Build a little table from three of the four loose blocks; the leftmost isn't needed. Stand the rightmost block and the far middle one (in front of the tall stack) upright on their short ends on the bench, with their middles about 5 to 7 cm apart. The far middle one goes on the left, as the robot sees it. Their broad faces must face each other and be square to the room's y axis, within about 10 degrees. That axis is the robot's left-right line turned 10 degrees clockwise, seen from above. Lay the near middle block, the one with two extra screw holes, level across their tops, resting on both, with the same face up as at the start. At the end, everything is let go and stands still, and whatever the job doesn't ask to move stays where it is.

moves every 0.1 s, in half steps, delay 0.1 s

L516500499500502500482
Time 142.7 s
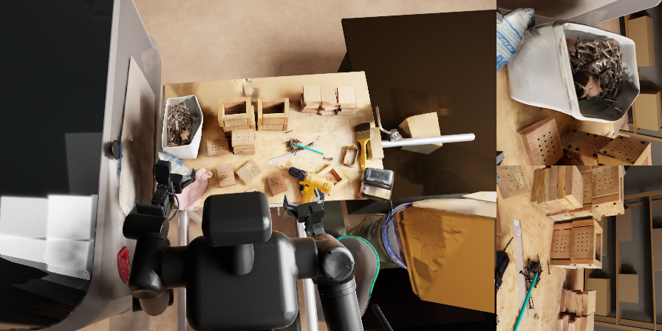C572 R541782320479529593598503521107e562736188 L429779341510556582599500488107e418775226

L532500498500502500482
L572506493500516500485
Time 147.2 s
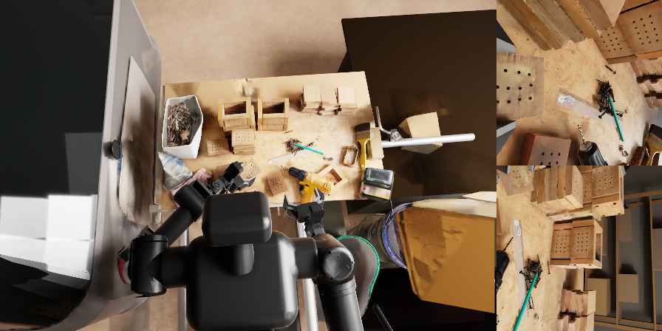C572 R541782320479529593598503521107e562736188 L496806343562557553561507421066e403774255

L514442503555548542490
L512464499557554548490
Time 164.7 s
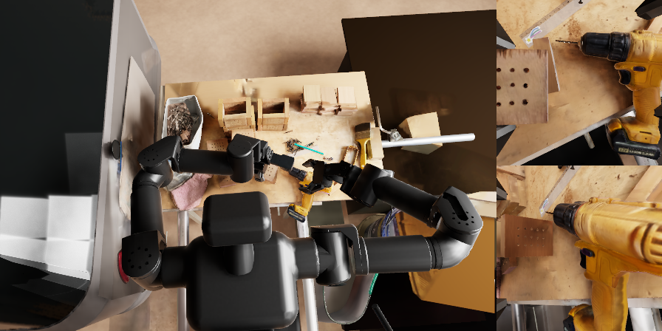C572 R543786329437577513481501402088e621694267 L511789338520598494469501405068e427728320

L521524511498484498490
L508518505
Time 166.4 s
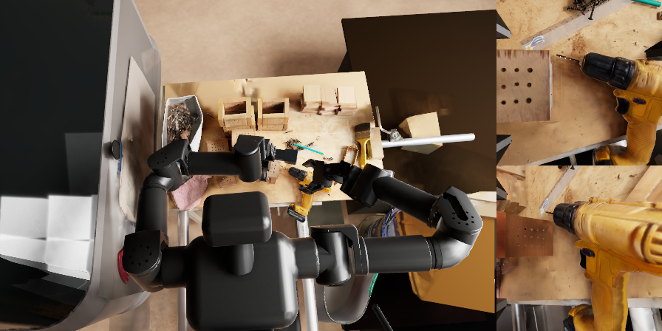C572 R543786329437577513481501402088e621694267 L514791340520598495481499402088e431731319

L454416501
L429442495
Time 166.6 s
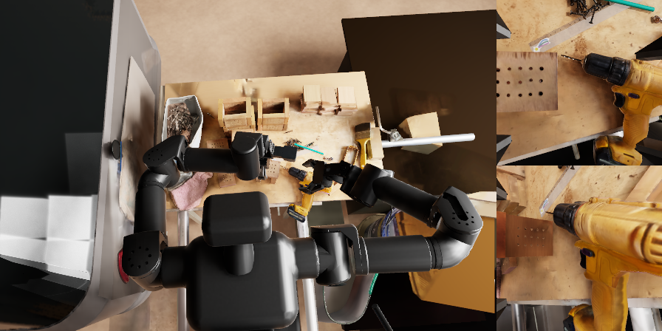C572 R543786329437577513481501402088e621694267 L511782339521598495481499402088e428727321

L435472492
L458488495
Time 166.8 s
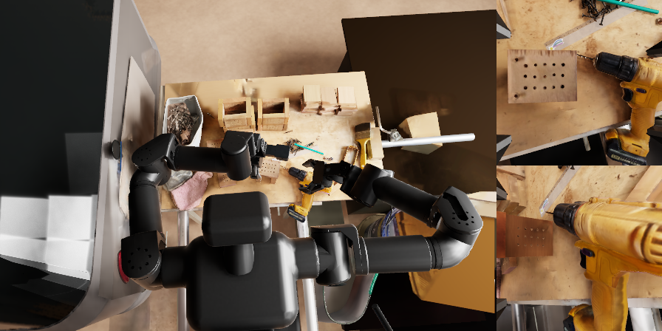C572 R543786329437577513481501402088e621694267 L504778339521598496481500402088e423724321

L480496495
L492498499e490488501
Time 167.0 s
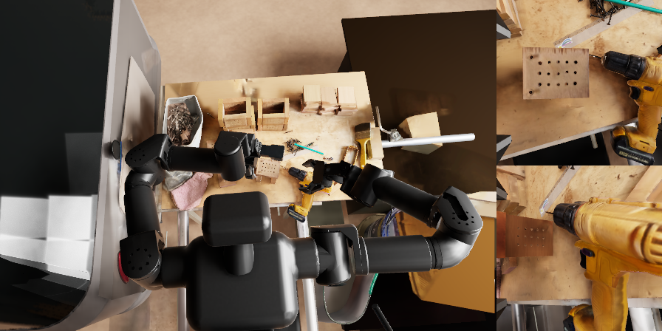C572 R543786329437577513481501402088e621694267 L501777338521598496481500402088e419724320

Le496488502
L500494504
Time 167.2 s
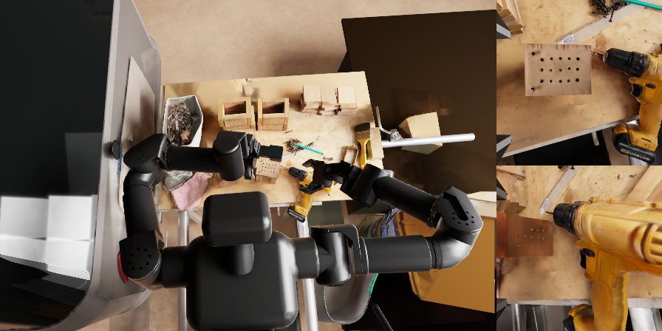C572 R543786329437577513481501402088e621694267 L500777338521598496481500402088e418723320

hold
hold
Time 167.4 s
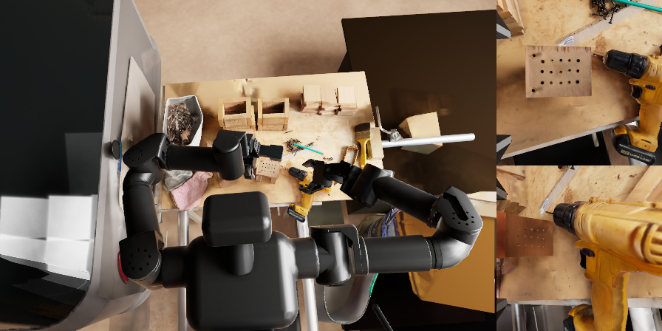C572 R543786329437577513481501402088e621694267 L500777338521598496481500402088e418722321

hold
hold
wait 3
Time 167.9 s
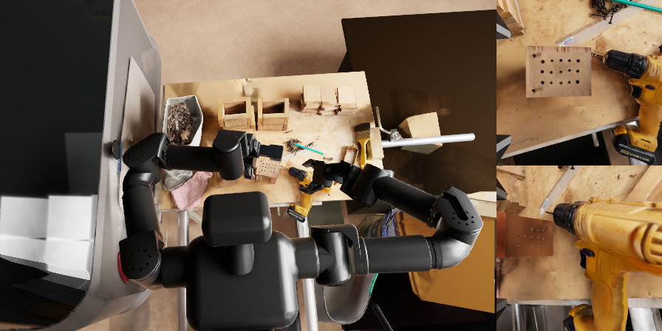C572 R543786329437577513481501402088e621694267 L500777338521598496481500402088e418722321

hold
hold
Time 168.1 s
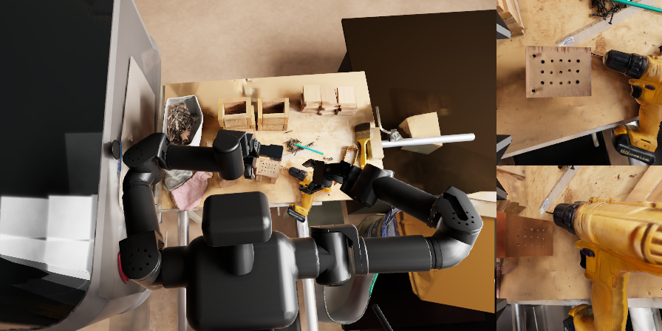C572 R543786329437577513481501402088e621694267 L500777338521598496481500402088e418722321

hold
hold
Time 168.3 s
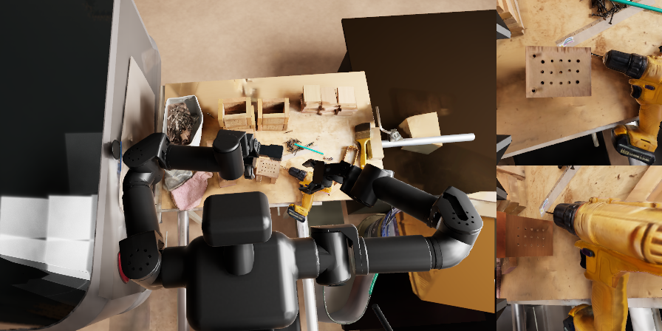C572 R543786329437577513481501402088e621694267 L500777338521598496481500402088e418722321

hold
hold
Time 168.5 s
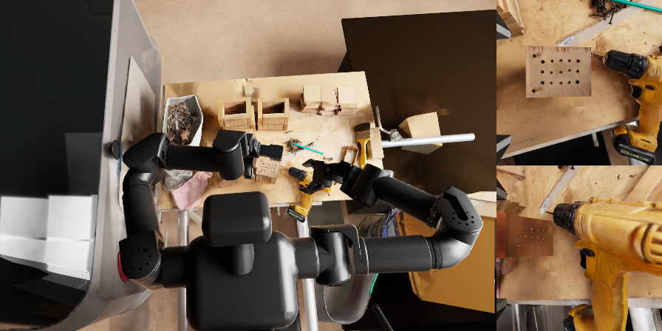C572 R543786329437577513481501402088e621694267 L500777338521598496481500402088e418722321

hold
hold
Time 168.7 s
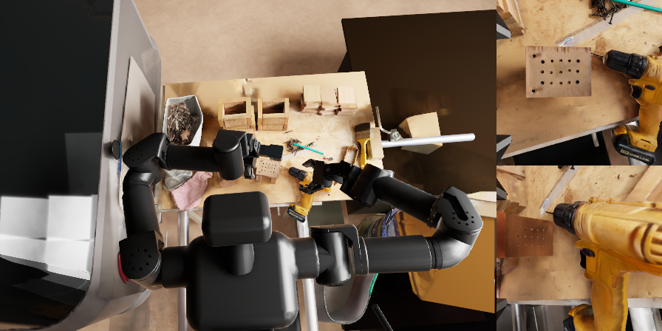C572 R543786329437577513481501402088e621694267 L500777338521598496481500402088e418722321

hold
hold
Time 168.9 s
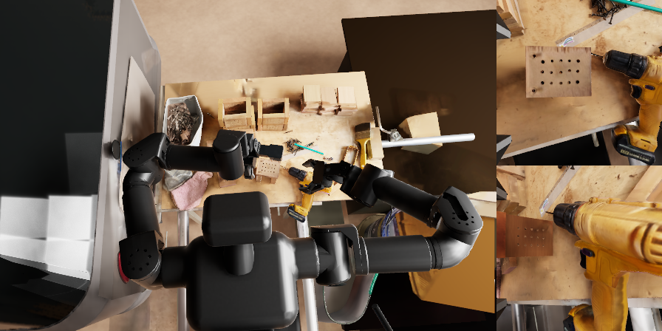C572 R543786329437577513481501402088e621694267 L500777338521598496481500402088e418722321

done
